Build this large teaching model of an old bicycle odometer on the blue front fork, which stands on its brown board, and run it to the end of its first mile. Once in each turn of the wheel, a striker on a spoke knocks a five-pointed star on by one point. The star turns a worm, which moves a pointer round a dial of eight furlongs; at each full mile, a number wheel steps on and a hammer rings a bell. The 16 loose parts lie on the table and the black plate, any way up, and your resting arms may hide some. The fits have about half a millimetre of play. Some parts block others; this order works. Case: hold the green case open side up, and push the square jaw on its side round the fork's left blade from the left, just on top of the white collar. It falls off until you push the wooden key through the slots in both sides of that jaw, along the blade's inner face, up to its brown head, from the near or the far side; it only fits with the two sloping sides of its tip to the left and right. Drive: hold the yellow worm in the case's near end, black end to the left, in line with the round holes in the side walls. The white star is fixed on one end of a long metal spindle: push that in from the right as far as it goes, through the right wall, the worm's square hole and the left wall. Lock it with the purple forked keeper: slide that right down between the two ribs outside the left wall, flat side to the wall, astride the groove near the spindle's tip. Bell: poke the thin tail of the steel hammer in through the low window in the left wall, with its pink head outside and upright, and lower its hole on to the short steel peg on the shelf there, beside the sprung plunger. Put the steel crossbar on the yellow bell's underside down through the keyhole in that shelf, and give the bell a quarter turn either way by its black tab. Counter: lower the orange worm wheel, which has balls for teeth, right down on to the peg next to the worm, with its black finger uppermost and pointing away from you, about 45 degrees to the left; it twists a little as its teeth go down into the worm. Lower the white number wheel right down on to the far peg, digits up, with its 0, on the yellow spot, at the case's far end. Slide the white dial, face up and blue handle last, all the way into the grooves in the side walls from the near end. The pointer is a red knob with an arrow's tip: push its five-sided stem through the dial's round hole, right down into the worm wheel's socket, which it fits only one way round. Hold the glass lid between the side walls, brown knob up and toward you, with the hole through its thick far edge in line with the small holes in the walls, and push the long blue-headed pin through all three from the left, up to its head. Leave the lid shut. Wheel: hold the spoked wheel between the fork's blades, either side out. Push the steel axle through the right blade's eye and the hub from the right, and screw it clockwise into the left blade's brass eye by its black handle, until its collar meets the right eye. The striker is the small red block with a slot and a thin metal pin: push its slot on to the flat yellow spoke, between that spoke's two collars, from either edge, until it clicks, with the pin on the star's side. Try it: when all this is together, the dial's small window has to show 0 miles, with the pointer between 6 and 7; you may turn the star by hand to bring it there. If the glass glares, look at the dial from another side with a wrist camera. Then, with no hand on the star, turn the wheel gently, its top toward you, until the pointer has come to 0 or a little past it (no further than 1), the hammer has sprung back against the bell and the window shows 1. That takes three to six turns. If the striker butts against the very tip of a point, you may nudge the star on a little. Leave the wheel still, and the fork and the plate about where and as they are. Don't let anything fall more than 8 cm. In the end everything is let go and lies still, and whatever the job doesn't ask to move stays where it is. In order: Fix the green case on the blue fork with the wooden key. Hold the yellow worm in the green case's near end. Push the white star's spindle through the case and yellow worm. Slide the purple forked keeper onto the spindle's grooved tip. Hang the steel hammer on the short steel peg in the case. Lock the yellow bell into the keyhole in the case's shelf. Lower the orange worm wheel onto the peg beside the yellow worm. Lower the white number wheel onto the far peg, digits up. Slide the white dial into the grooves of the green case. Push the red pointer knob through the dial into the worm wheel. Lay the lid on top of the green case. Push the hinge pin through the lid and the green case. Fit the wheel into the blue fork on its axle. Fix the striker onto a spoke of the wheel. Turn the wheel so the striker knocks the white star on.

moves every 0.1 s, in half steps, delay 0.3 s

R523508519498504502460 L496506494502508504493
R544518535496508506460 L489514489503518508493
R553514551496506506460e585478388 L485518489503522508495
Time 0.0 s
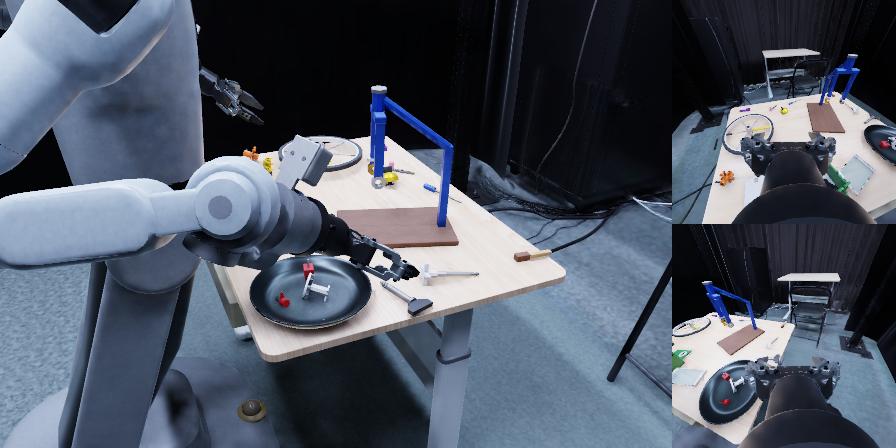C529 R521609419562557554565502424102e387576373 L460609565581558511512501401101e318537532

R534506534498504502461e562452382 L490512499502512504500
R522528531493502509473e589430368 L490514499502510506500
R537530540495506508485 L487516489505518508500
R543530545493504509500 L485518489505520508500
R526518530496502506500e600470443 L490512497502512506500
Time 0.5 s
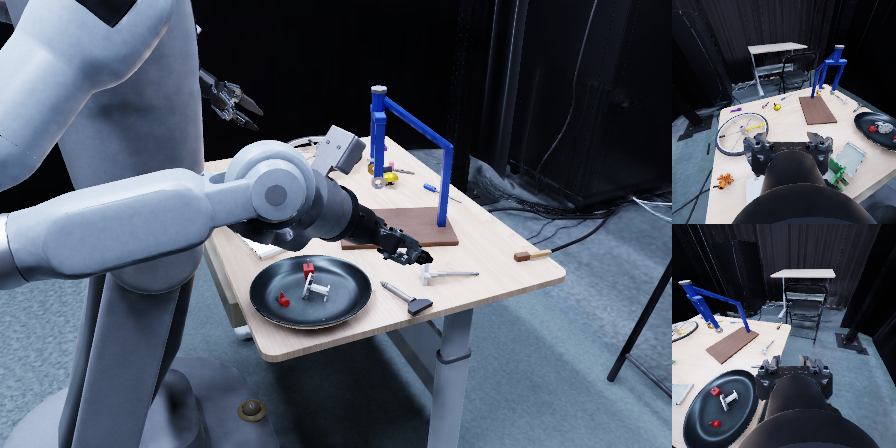C529 R532611426564560548559502419042e401575359 L458612563579562501499503400094e318533536

R530514528494502504500e596484466 L492512497502512506500
R543522537494508506500 L487516491503518508500
R553520547494506504500 L485518491503520508500
R534512530e592490492 L490510497502512506500
R536512526496504504500e584496502 L490512497502512506500
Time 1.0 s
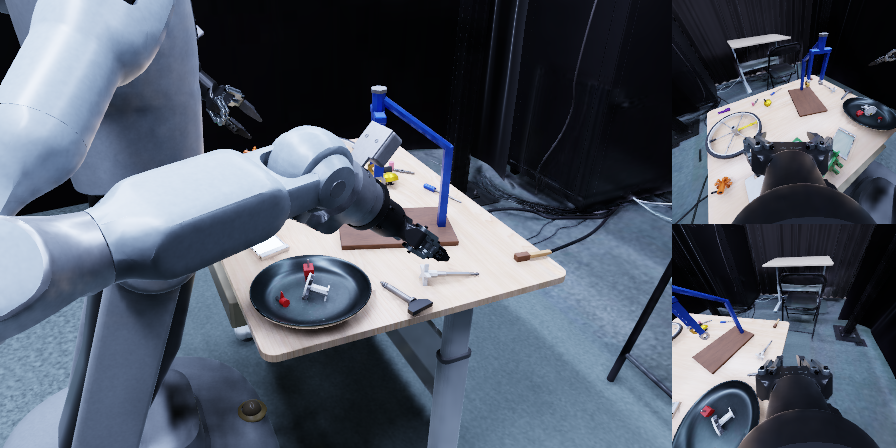C529 R541617435562566542554502416033e429567341 L456615560574566491483505402094e320530542

R546520535494508506500 L487516491505518508500
R557518544494508506500 L487518491505520508500
R536512530498504504500e577496515 L492510495502512504500
R538510528496504502500 L490512497502512506500
R543522537493508509500 L487516491503518508500
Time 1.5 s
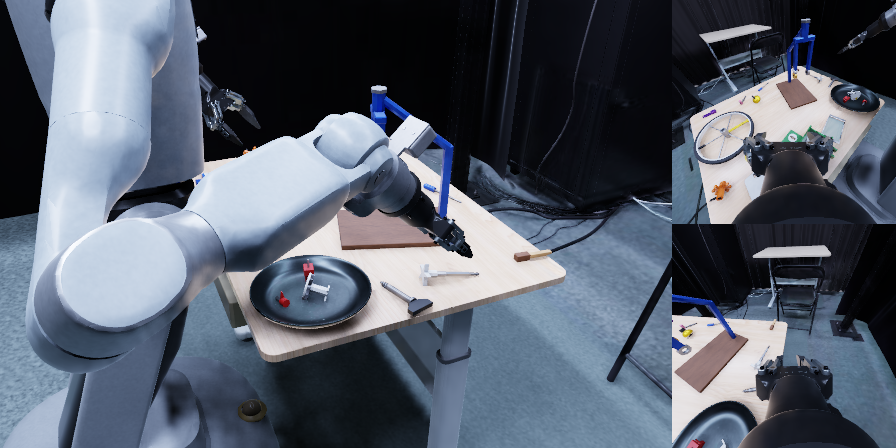C529 R552621445561571535548502412033e454570344 L453619557568571482468507406094e323527548

R551520551495510510500e598512554 L487516489503522508500
R538508528496506502500 L490512495502512506500
R534512532496504504500 L492512497502512506500
R537526542495508512500e574504555 L487516491503518508500
R550522553495508512500e589496568 L487516491505520508500
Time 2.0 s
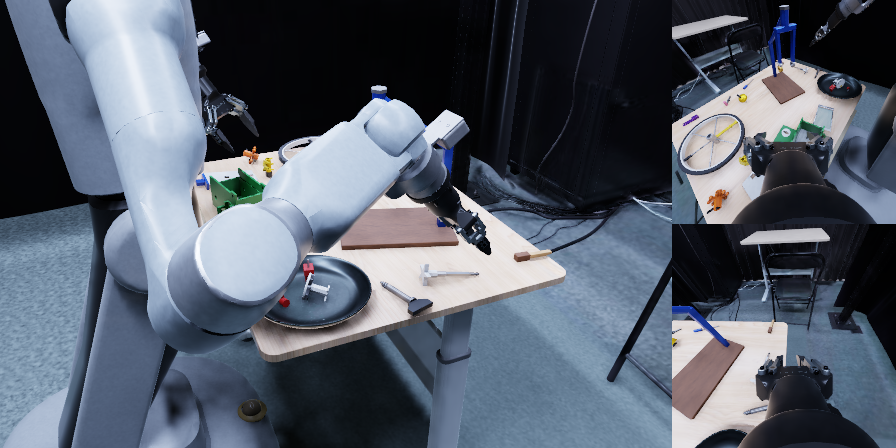C529 R562625454558576529543501410033e475573354 L450622554560575474454506412094e326524555

R538510528494506506500 L492510495502512504500
R530514530495506508500 L492510495502514504500
R533526544493508516500e564492566 L485516491503518508500
R540526557493508518500e577482579 L487516491503520510500
R536512528495506508500 L492510495502512506500
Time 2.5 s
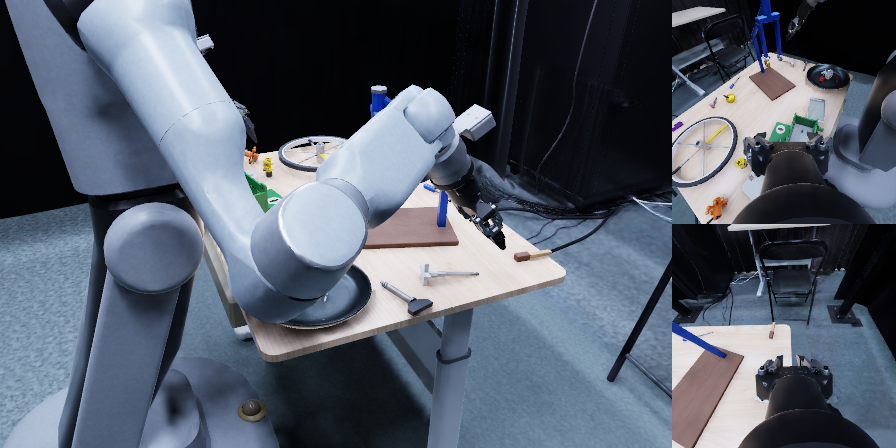C529 R570630463553582522537501407033e490574366 L448625552552579468442506419094e330523560

R528516528495506510500 L492512497502512504500
R529528540493508516500e553478573 L485516491503518508500
R536524554493508516500e560468582 L485518489505520508500
R532516526493508511500 L492510495502512504500
R525514520495506508500 L492508495500510504500
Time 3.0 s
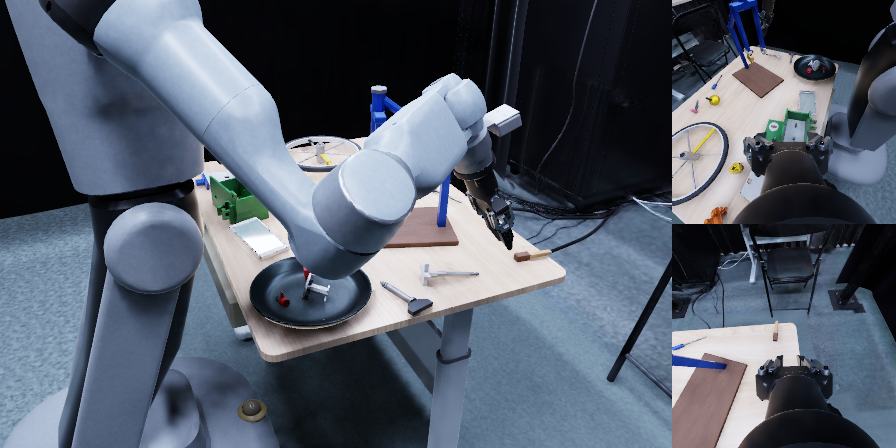C529 R576636475542590516532502405033e503572382 L445628549542582462430503429094e335522566

R520518523497504510500e531472544 L492510495502510506500
R518514525497504508500e531466544 L494508494502510504500
R521508513494506506500 L494508496500508504500
R513508513496504506500 L494506496500506504500
R511508511e520470523 L496506498502506502500
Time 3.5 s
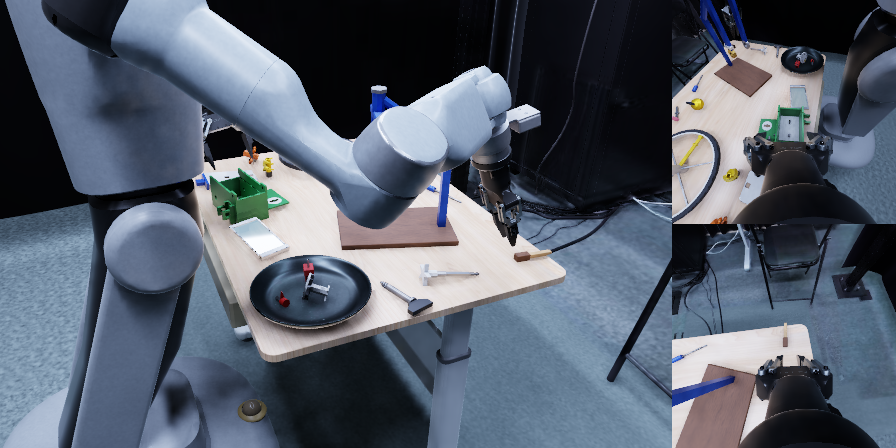C529 R582641484532594511527502404033e513566398 L443631547534585460422502438094e339522571

R509508507498502504500e521462515 L496504498
R512502501 L496502496500504502500
R510502505498502502500 L496504496
R505506508498502504500e515472519 L498504498500504502500
R507504508e517464519 L496504500
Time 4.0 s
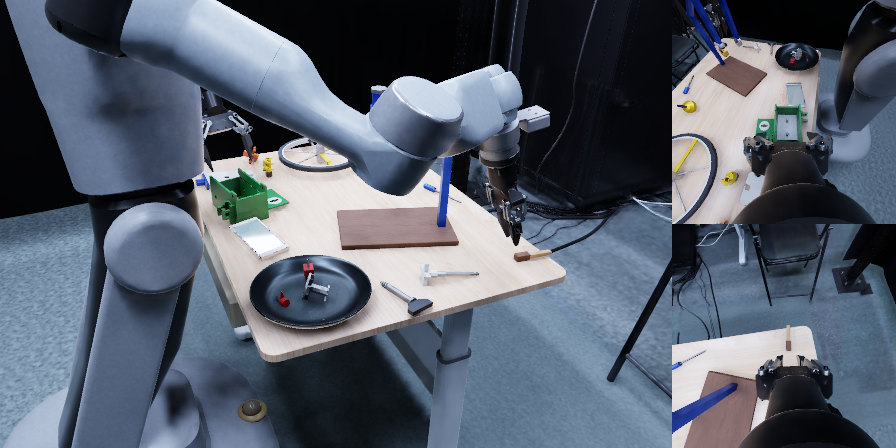C529 R584643488528596508525501403033e518559405 L442632547530586459419501442094e341521573

R512498499 L496502500
R504500500
hold
hold
hold
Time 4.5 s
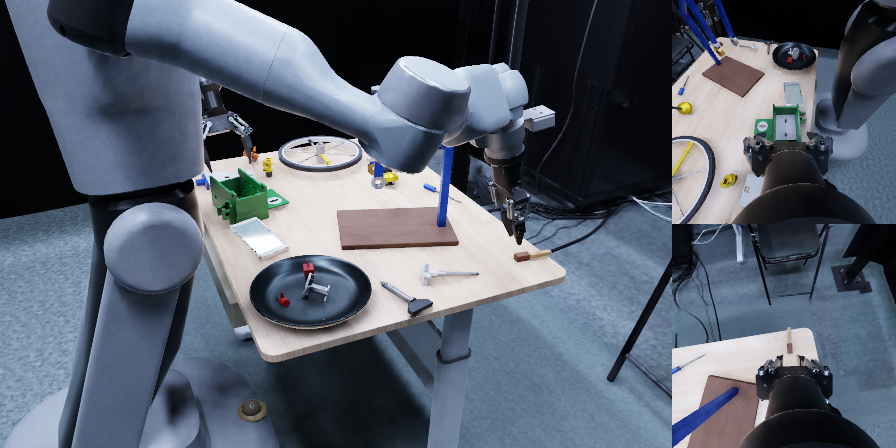C529 R586643489527596507524500403033e520555408 L442633546528586458417500444094e343521574

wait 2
R506518500500498502500 L506518494
R512532499 L511530487
R512534493498498502500 L509530483
R508530493e509480513 L505524488
R506520494e513472509 L502514494
R511510491 L502512496
R506512498 L506514496
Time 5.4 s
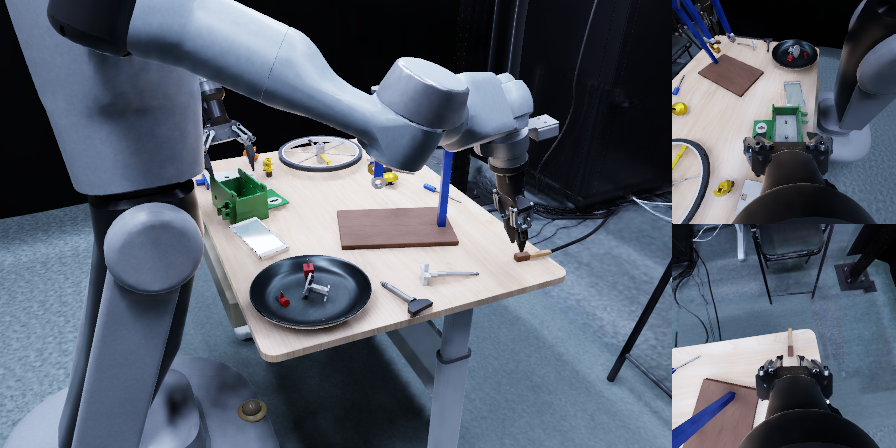C529 R587649490525597508525501403033e520555411 L443637544528586458417500444094e347521578

R502514500 L504514494
R502514498e507480512 L502512496
R502514498e509476511 L502510496
R510508495 L502510496
R506510498 L502510496
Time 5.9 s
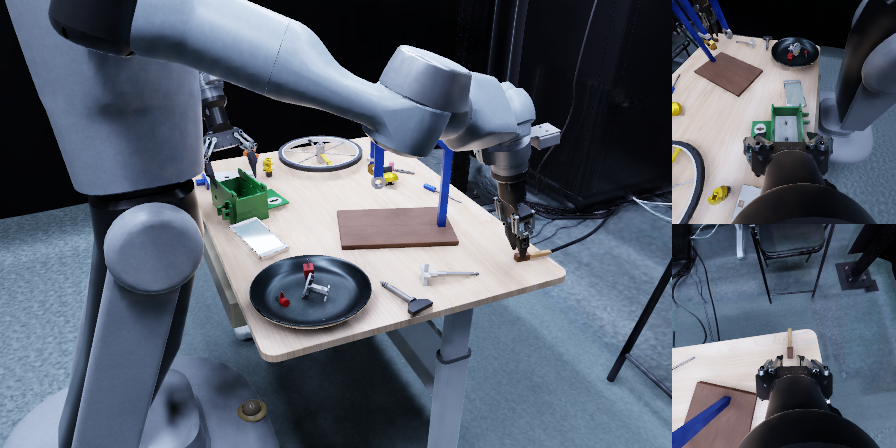C529 R588652490525597508525501403033e522552413 L444641542528586458417500444094e351521581

R502508498 L502508496
R498506496e502492504
R498504498498498500473e504490502 L500502500500498502468
R502498498498498500473 L500500500500498502468
R500500500500498500484 L500500500500500500478
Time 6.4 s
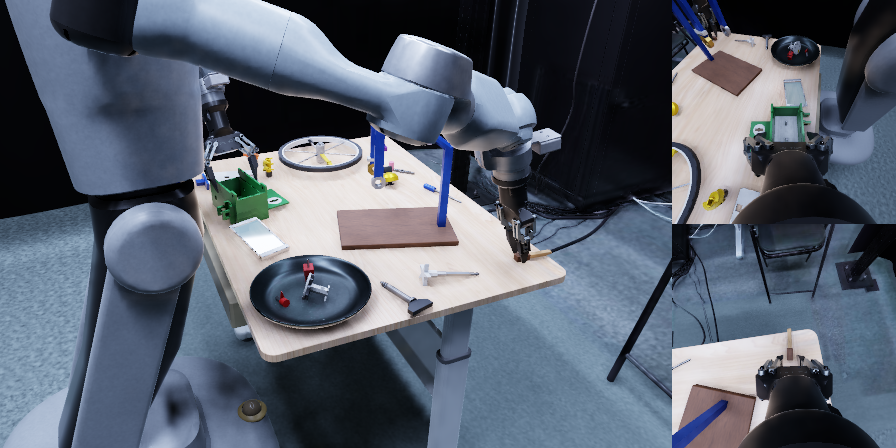C529 R589654489525597507525501403033e523549415 L445643541528586458417500444094e353521582

R500500498500500500492 L500500500500500500488
R500500498500500500492 L500500500500500500488
R500500498500500500492 L500500500500500500488
hold
hold
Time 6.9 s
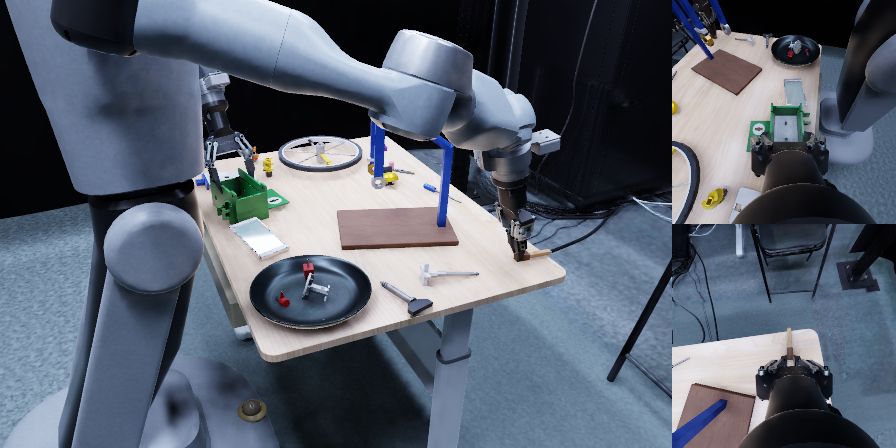C529 R589654490525597507526500403015e523548415 L445643542528587458418499443076e353521582

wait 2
R498468498 L502466500
R498436498 L504434500
R489414487512498503490 L549426511500490494490
R470416472522496507490 L578436521499480492490
R465434454522498507490 L580456527500478494490
R458448467522496507490e488458403 L572470523500480494490
R456452471523496509490e482456411 L568478526500482494490
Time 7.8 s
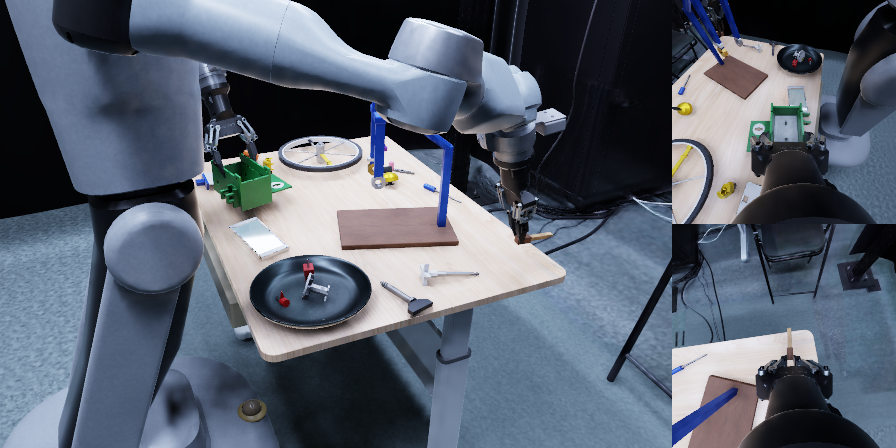C529 R588642487523596512526506404015e524543406 L449632544530586459421499438076e348522578

R476470474512498505490 L545486517500488496490
R474470474512498505490 L545486517500488496490
R462462472520496507490 L560482522500482496490
R467454456522498507490 L570478527502480496490
R474472474512498505490e479470453 L543486515500488496490
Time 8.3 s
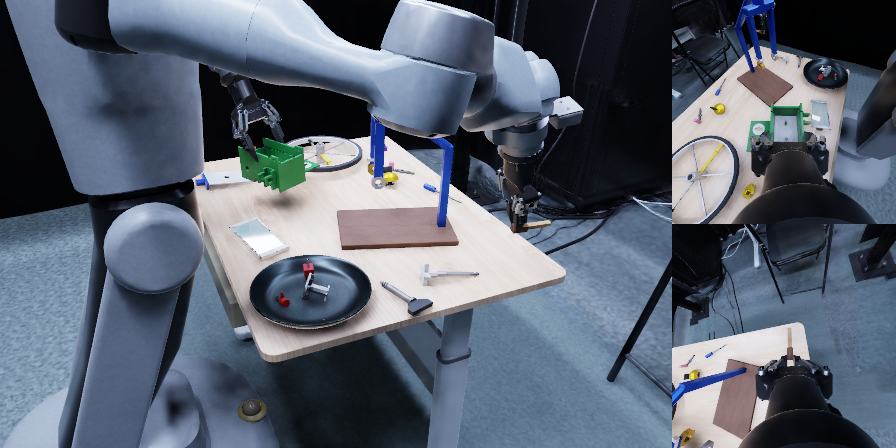C529 R580630477517594529526524407015e520535382 L464626549540584464432501426076e353523582

R465474480513498507490e479468459 L541484509500488498490
R456462477518498507490 L555478508500478498490
R455460461519498509490 L567470510500478496490
R467476480510498505490 L538480501500488498490
R460482495509498507490 L534480498502488500490
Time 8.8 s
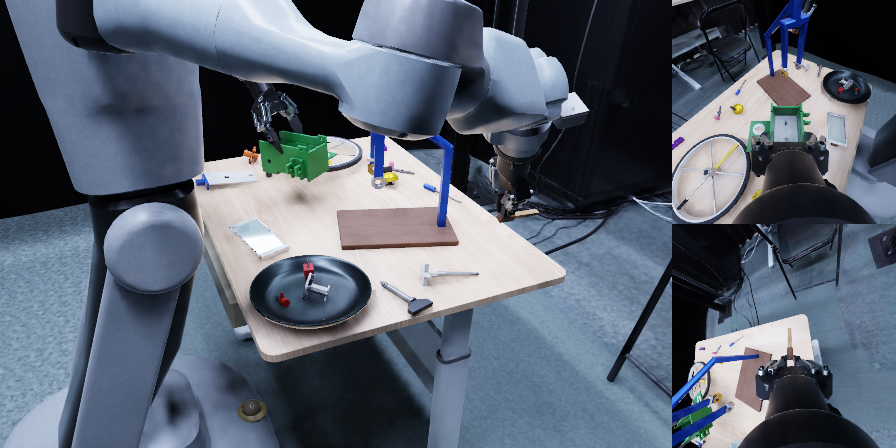C529 R571621470512589545525541412015e513529367 L478622554547583471446501416076e360522586

R438478500513496511490 L542476491500480500490
R429476493513498511490 L553468484500478498490
R454486495507498508490e483482479 L531480490500488500490
R453494511503496508490e496484494 L527480484502490500490
R443496520501498508490 L533478484500480502490
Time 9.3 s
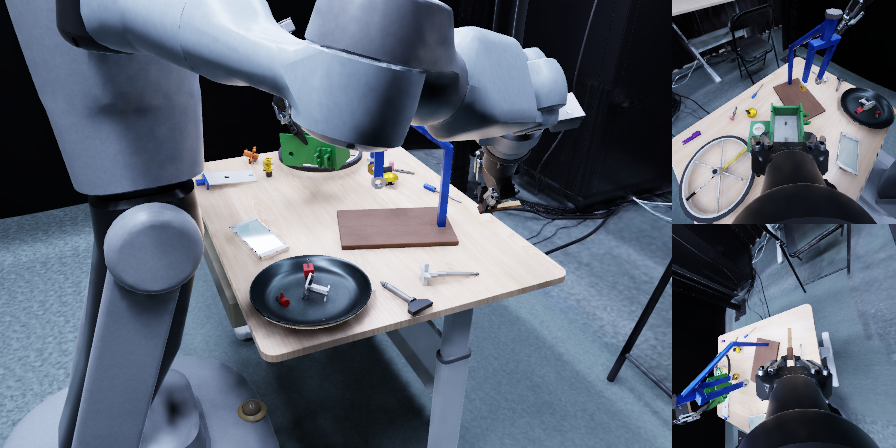C529 R560614465505583555523553418015e505527356 L489617554552583480463501407076e369521590

R427500523501496510490 L540470473500480502490
R455500513500496506490 L525480484502488500490
R457504517498498506490 L525478482502488500490
R446508526497498508490 L531476480500480502490
R430510535497496510490 L538468471500480502490
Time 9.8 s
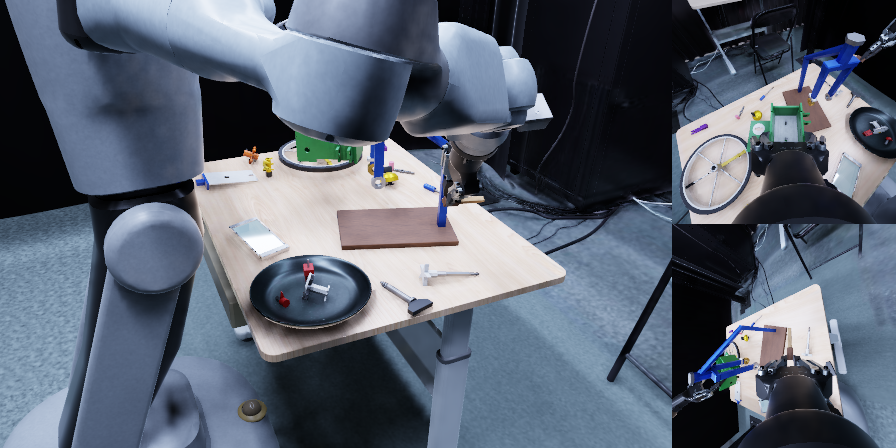C529 R546612469497582557520557420015e502525353 L496613551552585489478500402076e380518593

R455506521496498506490 L523480482500490500490e550470505
R455506519496496506490 L527478482500490500490e554464502
R444508528497496508490 L525482482500480504490
R430508537497496510490 L539472477502478502490
R453506521496498506490 L527478486502488500490
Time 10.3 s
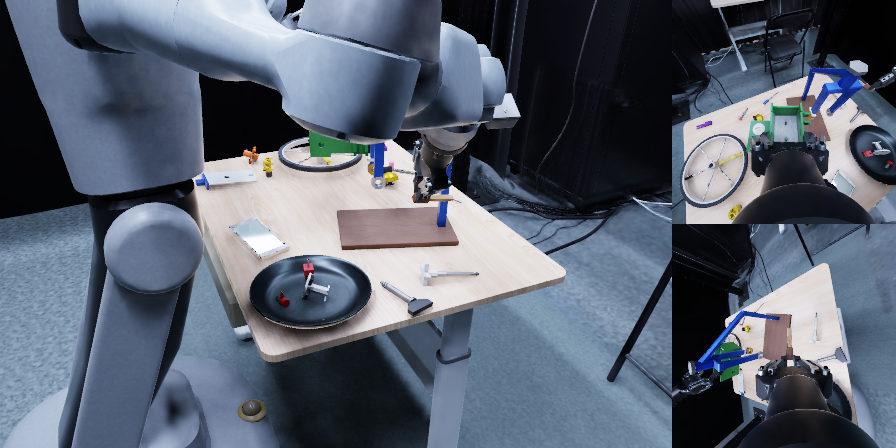C529 R534614474491583555517556419015e504525355 L503608547551586496494499400076e392513595

R453508519496496506490 L514488495
R444510526497496508490 L504496504
R428510533497496510490 L504496502e506482498
R453508519496498506490 L504496502e508480497
R453508519496496506490 L504494500
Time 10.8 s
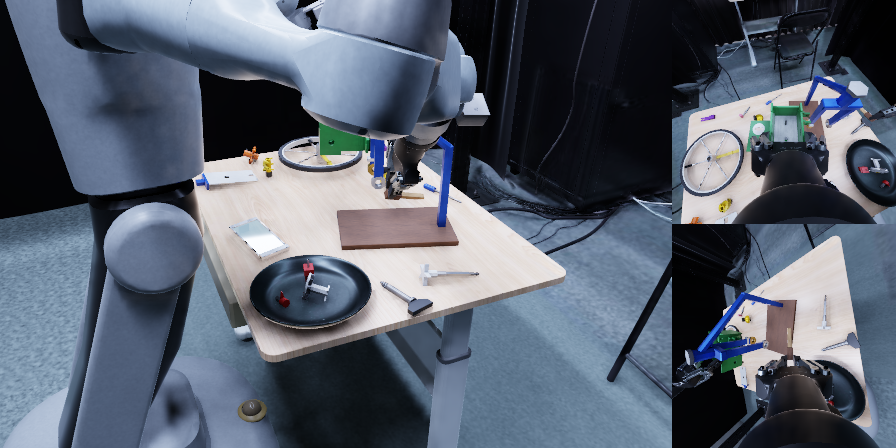C529 R521615481485584553515555418015e507526359 L507605544550587502505499400076e404509595

R444510526497498508490 L502496500
R428510533497496510490e497588518 L504496500
R453506521499496508490e493576509 L504496500
R454504527505500508490 L504496500
R448504533505502508490 L504496500
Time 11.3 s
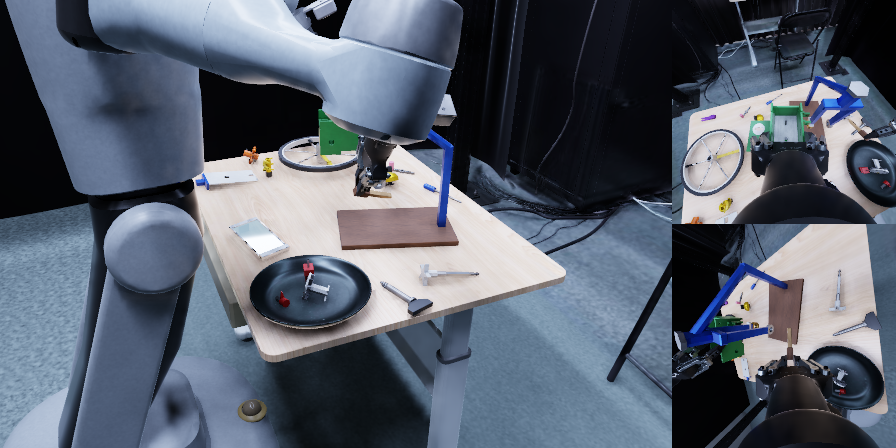C529 R508617487479584549513552416015e511530364 L507605544550587503506500400076e405506595

R431504541505500510490 L502496500e506484498
R458504525502500506490e497536512 L502496502e506484496
R468500528516506503490e477546489
R469496546530514500490
R467496540532514500490
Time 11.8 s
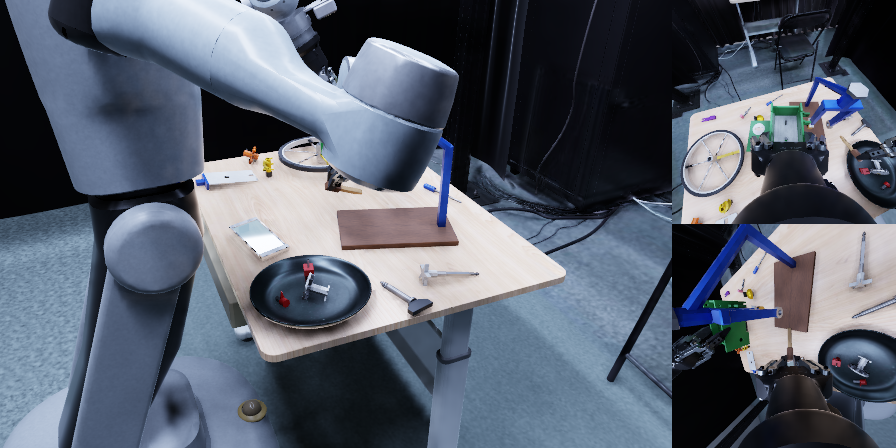C529 R495618495474582551509555417015e510542367 L508605544550587503506500400076e406505595

R478492536532514500490
R494492528530516498490
R496494524530514498490e460536475
R500494524532514498490e458538477
R504496524530518498490 Le506486498
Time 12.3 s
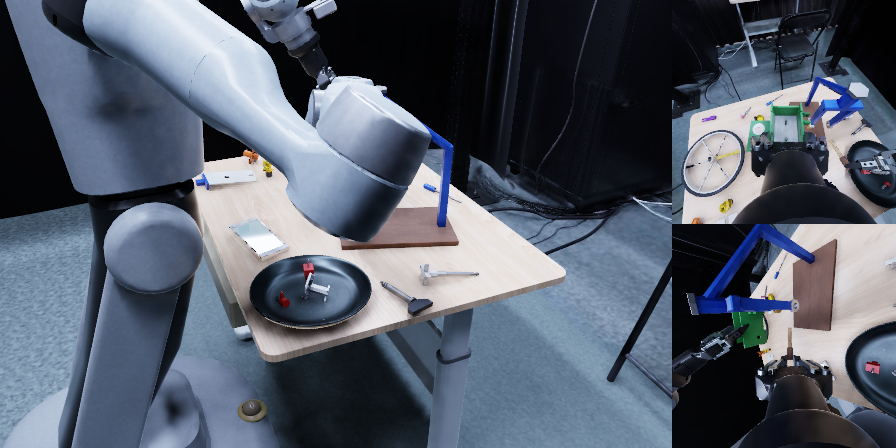C529 R491616506483565574502576435015e503550362 L508605544550587503506500400076e406504594

R509496521530518496490 Le506486496
R507496522530516496490
R505500522530516498490
R505500522530516496490
R507504518526516496490
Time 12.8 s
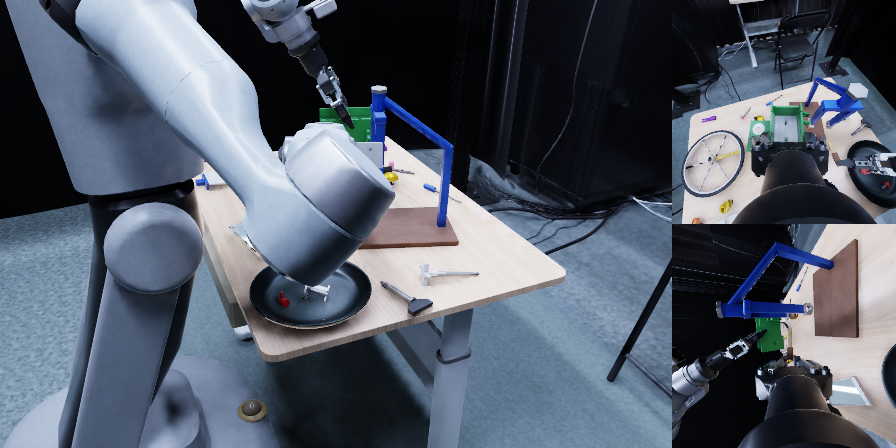C529 R493612514498540592498592460015e495558358 L508604544550587503506500400076e406503594

R505504516522512499490
R505504514518510499490
R503506508510506499490e482526507
R500506506508504499490
R505498508510506499490 Le506488498
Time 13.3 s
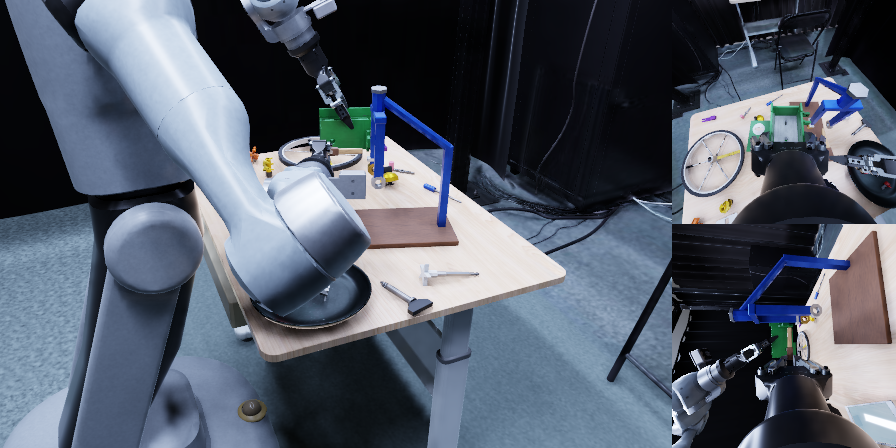C529 R496609519512515598498599486015e490568360 L508605544550587503506500400076e406502594

R505500510510506499490 Le506486496
R505500510512506497490
R507502510512508497490
R502504506508504499490
R500504502
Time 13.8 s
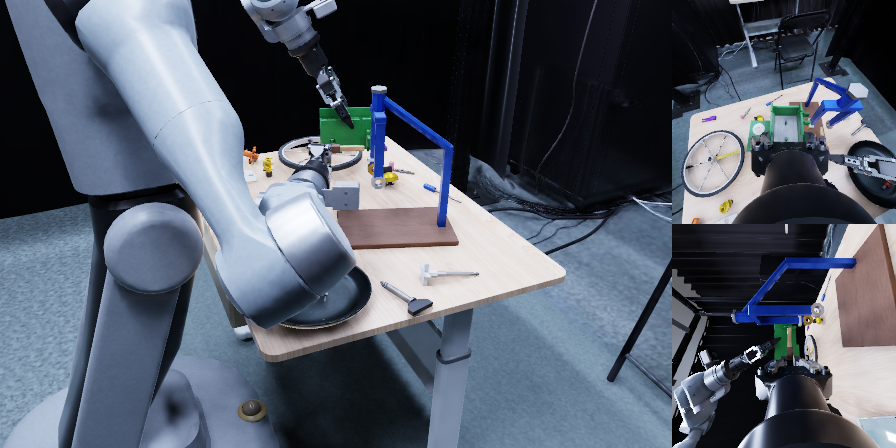C529 R497609521517504598499600496015e487573363 L508604544550587503506500400076e407501594

R502504500
hold
hold
hold
hold
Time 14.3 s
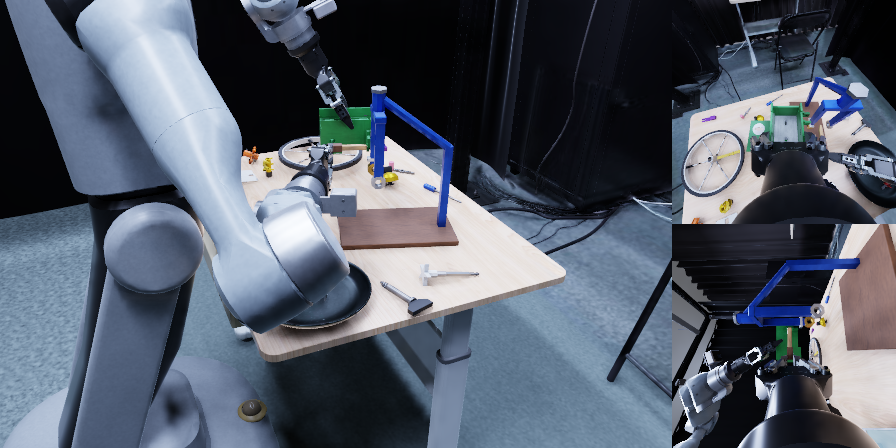C529 R497609522520500598500600500015e486576364 L508605544550587503506500400076e407501593

L506500498498508502490
L510498497498514502490
L512498505500512500490
L506500502
L502502498e514484495
L500502494e514480493
L498500494
L494500494
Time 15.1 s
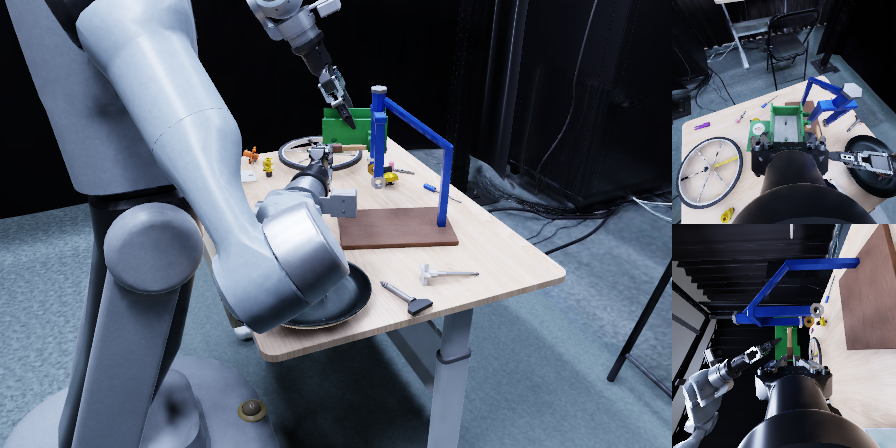C529 R497609522520500598500600500015e486576365 L509604543549587497497499400076e407500593

L493500492
L493502488500498502490
L493502484500494502490
L495500480498494500490
L494500476498494500490
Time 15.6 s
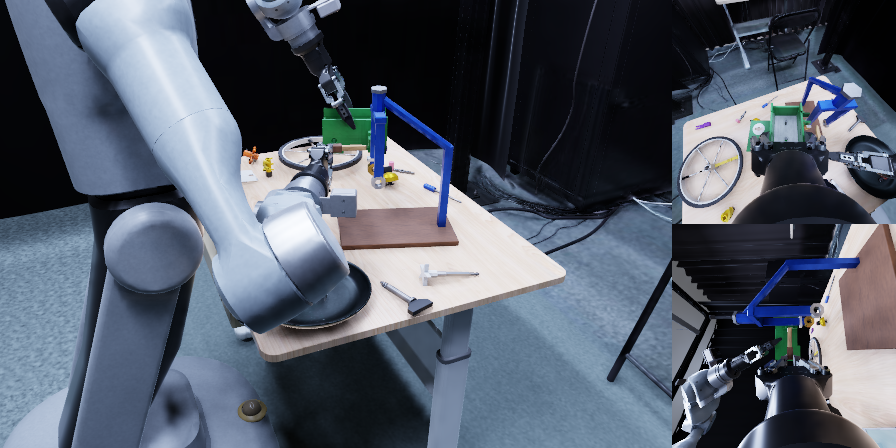C529 R497609522520500598500600500015e486576365 L509604543549587499499499400076e409498593

L496500472e522490495
L496500468498500500490
L500500500500500500490
L500500500500500500490
hold
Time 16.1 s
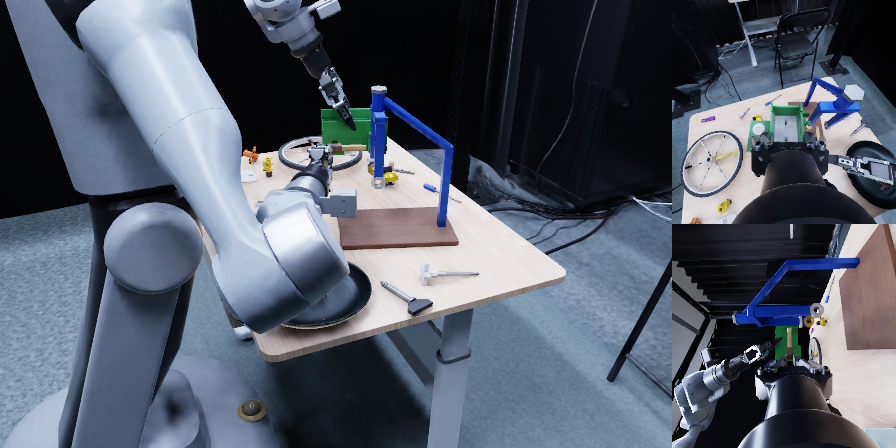C529 R497609522520500598500600500015e486576365 L509604542549587504506501400076e412497592

hold
L495500492
L493500488496502500490
L493500486
L495500482
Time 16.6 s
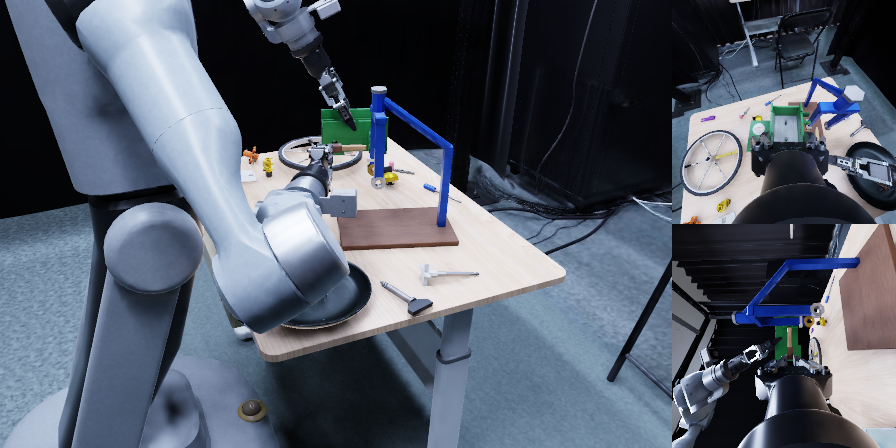C529 R497609522520500598500600500015e486576365 L509604542549587504507501400076e413496591

L494500476
L496502474
L496502470
L500500500500500500490
L500500500
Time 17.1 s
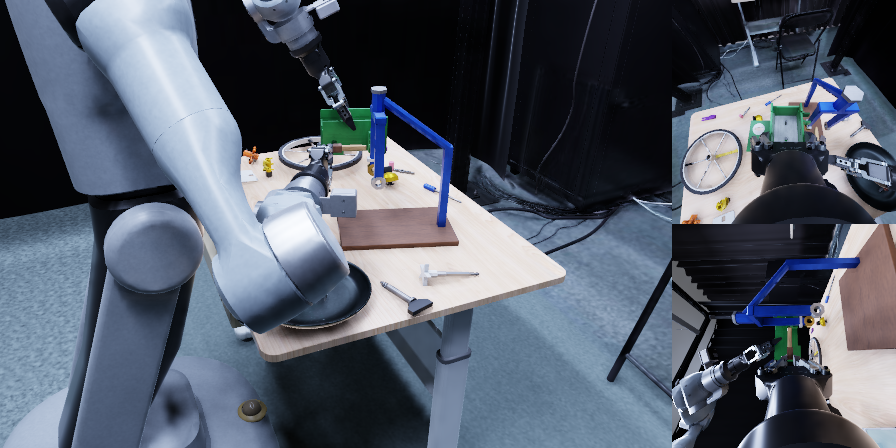C529 R497609522520500598500600500015e486576365 L508604541549587505508501400076e413496592

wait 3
L498500494498502500490
L495500492494504500490
L495500492494504500490
L495498492
L495498492
L495500492
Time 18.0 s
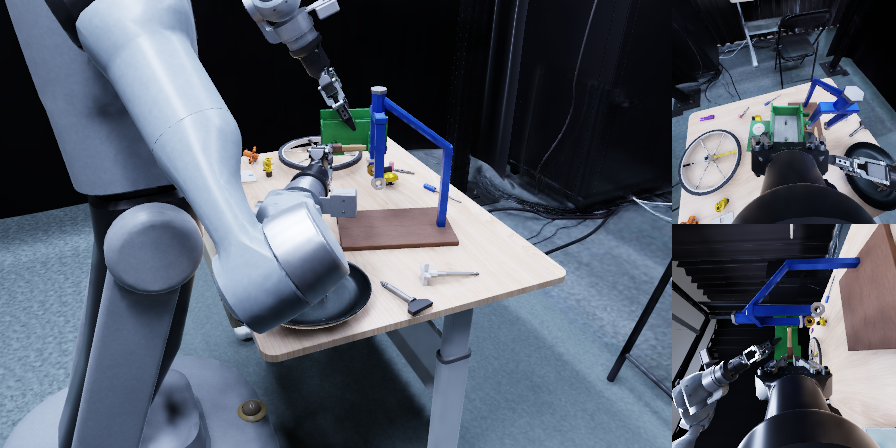C529 R497609522520500598500600500015e486576365 L508604541549587503507500400076e412496592

L495500492
L493502492
L495504492
L495504492
L497504492
L499504492
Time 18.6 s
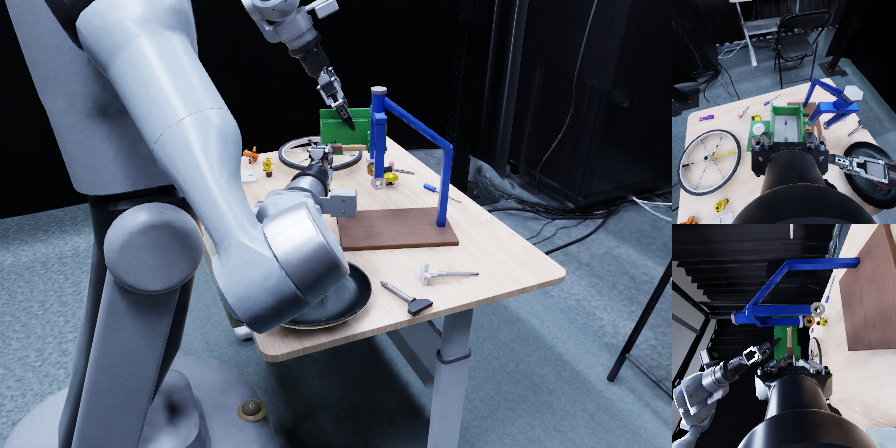C529 R497609522520500598500600500015e486576365 L508604541550587503507499400076e411497592

L499502492
L499500492
L497500492
L495500492
L495500492
L497500492
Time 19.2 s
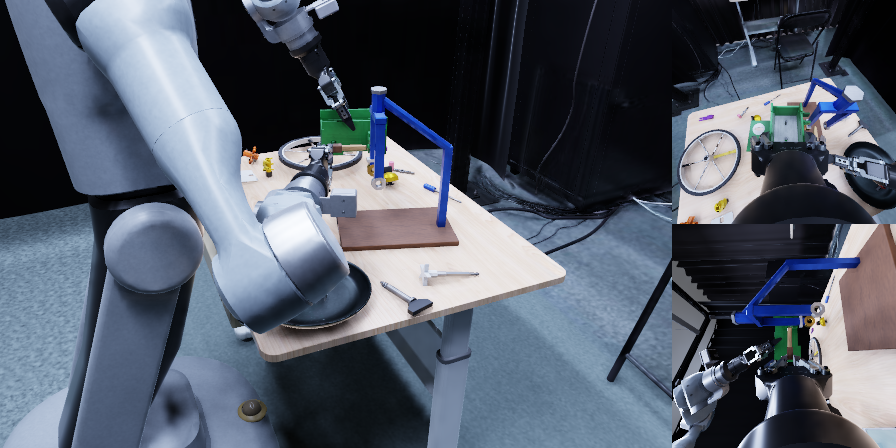C529 R497609522520500598500600500015e486576365 L508604541549587503507499400076e412497592

L497500492
L497500492
L497500492
L497500492
L497500492
L497500492
L497500488
L499500482
L499500478
L498500474
L498500470
L498500468
L498504470
L498506472
L500500500500500500490
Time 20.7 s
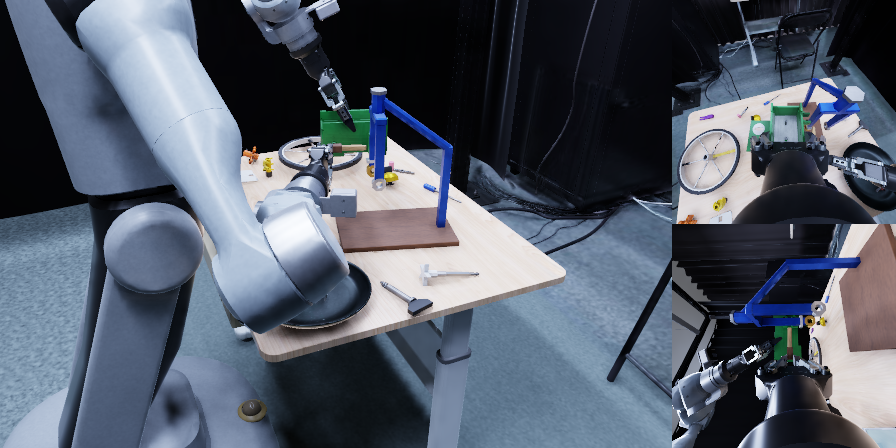C529 R497609522520500598500600500015e486576365 L508604539549587504508500400076e414496591

L500500500
hold
hold
hold
L500498496
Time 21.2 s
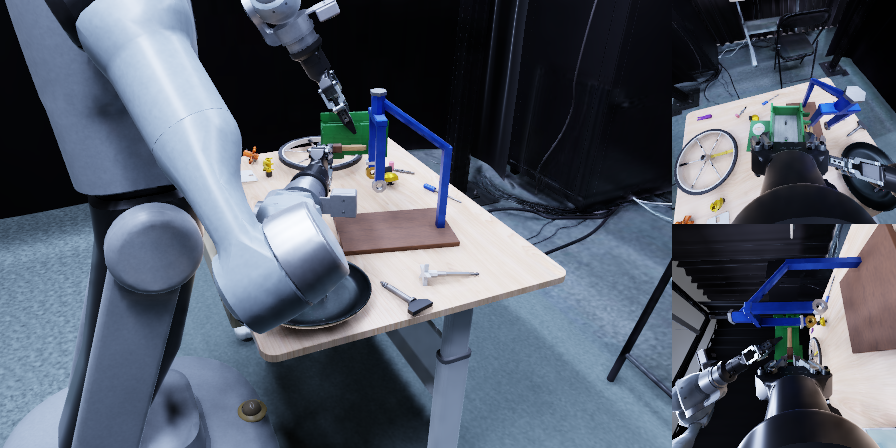C529 R497609522520500598500600500015e486576365 L508605538549587504508500400076e416496591

L499496492498504500490
L499496492
L500494494
L497496492
L495496492
L493500492
L493502492
L495504492
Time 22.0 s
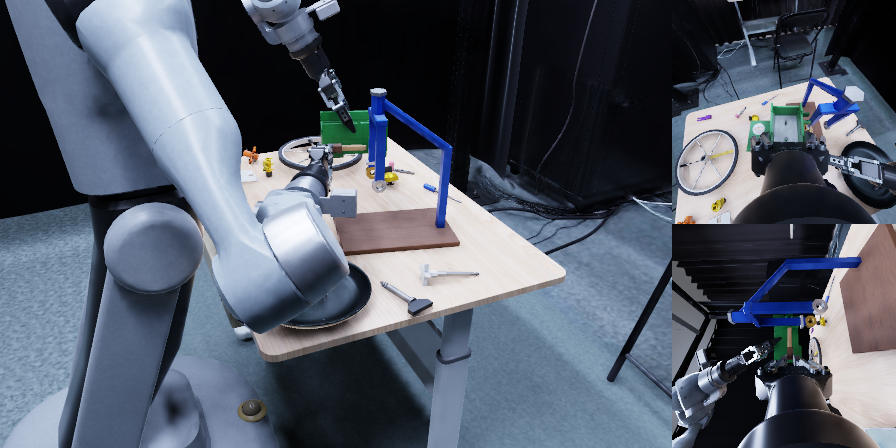C529 R497609522520500598500600500015e486576365 L508604538549587503507500400076e415496591

L497506492
L500506494
L502506494
L502502494
L502498494
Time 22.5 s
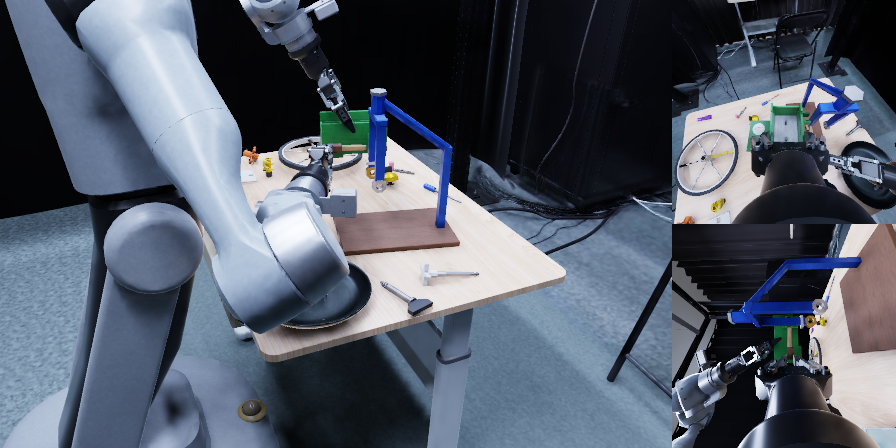C529 R497609522520500598500600500015e486576365 L508604538550587503507500400076e415496591

L499498492
L497498492
L497498492
L497498492
L497498492
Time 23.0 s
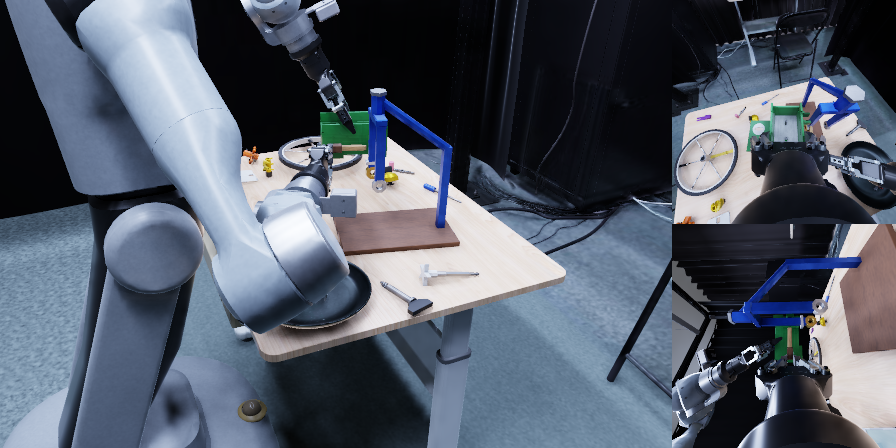C529 R497609522520500598500600500015e486576365 L508605538549587503507500400076e415496591

L497498492
L497498492
L497498492
L497498492
L497498492
L499498488
L499498482
L499502482
L499508480
L499506482
L500500500500500500490
L500500500
hold
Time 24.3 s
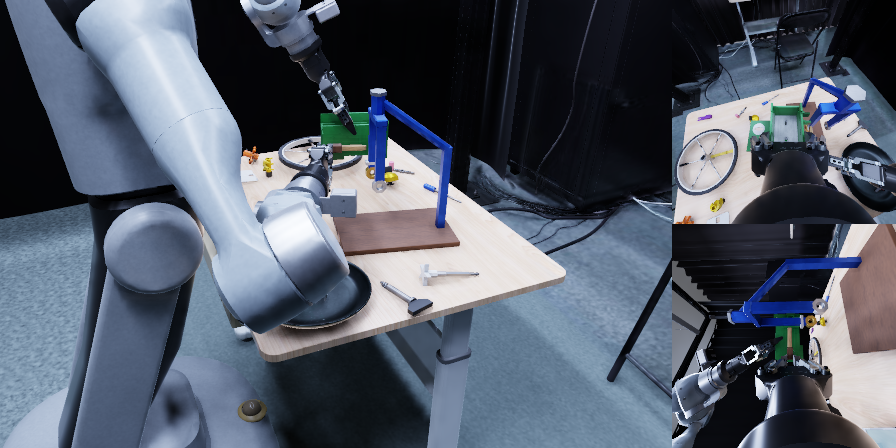C529 R497609522520500598500600500015e486576365 L508605537550587504508500400076e416496591

hold
L498496502498502500490
L494492506496502500490
L496494506
L500498504
L500500504
L500500504
L500500504
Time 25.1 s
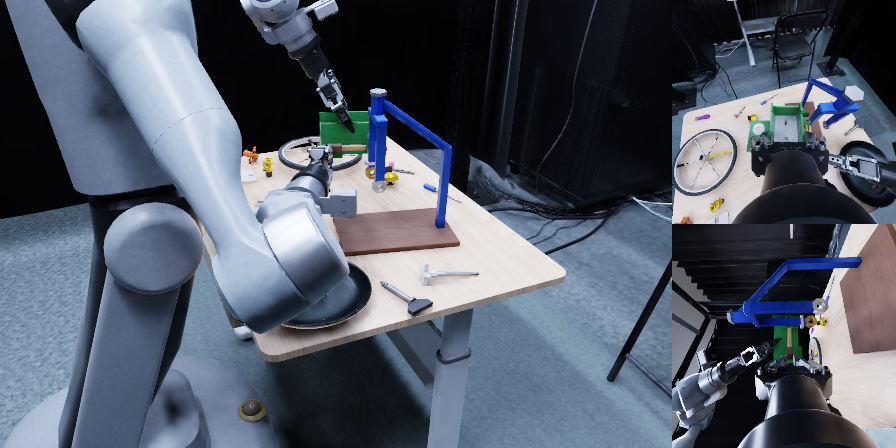C529 R497609522520500598500600500015e486576365 L508604537549587502506498400076e414496591

L500500504
L500500504
L500500504
L500500504
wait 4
L498500498500496500490
L493500492500490500490
L495500486500492500490
L495502482
L497502484500496500490
L497502486
L499500484
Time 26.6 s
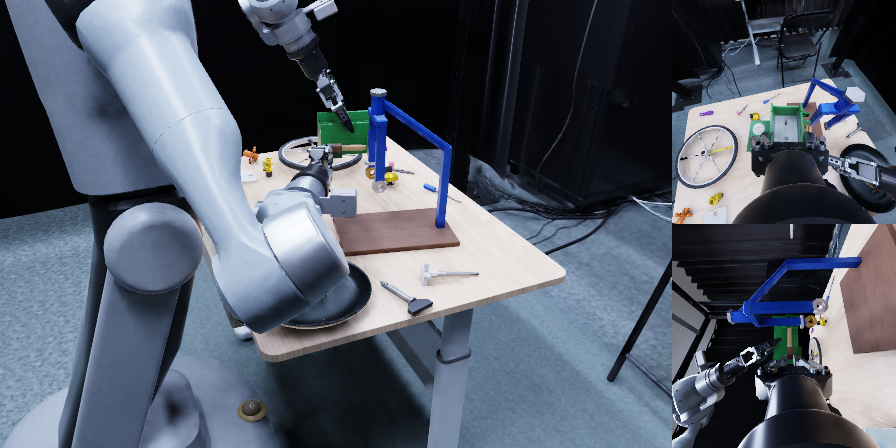C529 R497609522520500598500600500015e486576365 L507604537549587505512499401076e416496591

L499500480
L499500478
L498504476
L500508474
L498506474496504500490
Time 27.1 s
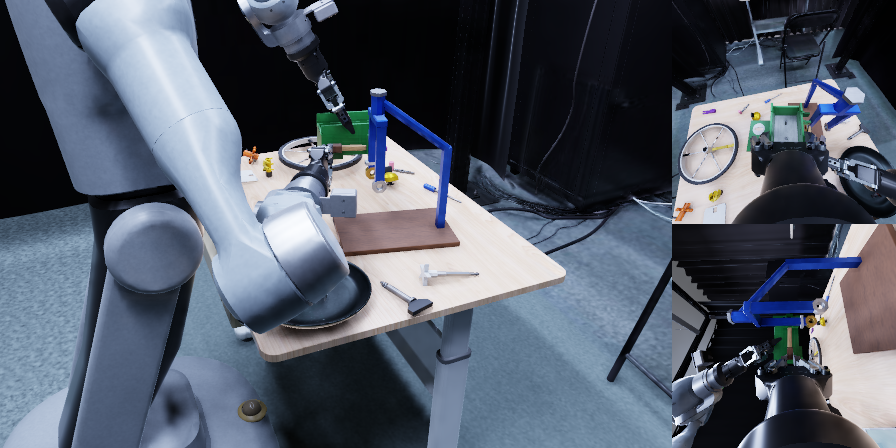C529 R497609522520500598500600500015e486576365 L507604537549587508515501401076e419495590

L498504476494504500490
L500500500500500500490
hold
hold
hold
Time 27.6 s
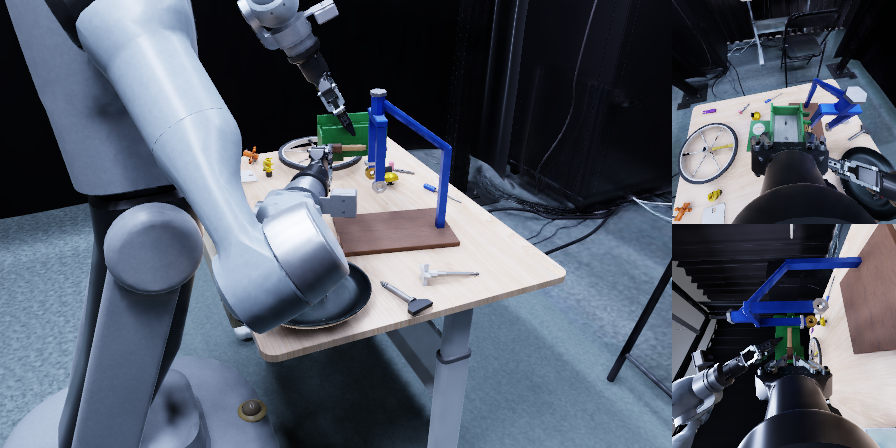C529 R497609522520500598500600500015e486576365 L507605536549587509515501401076e420496590

L498496494496502500490
L495494492494506498490
L497494492494504498490
L495496492
L495498492
L495500492
L495502492
L495502492
